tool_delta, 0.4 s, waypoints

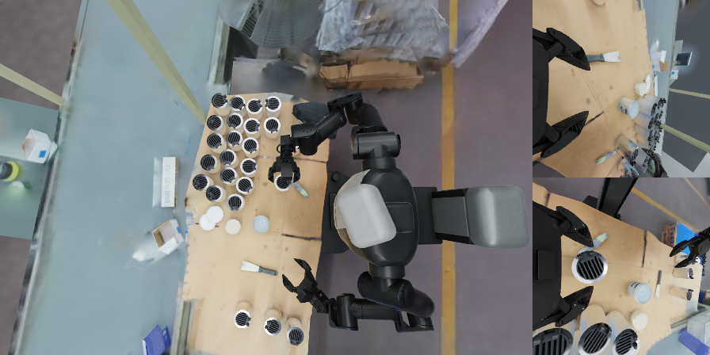R 84 1240 126, 0 85 -53, -100 0 0, 92. L 103 1285 -273, -59 59 55, 56 -19 81, 92. Camera 1425, 0 99 12, 100 0 0

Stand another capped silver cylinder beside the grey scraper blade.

R512501466500500500501 L500500500500500500501
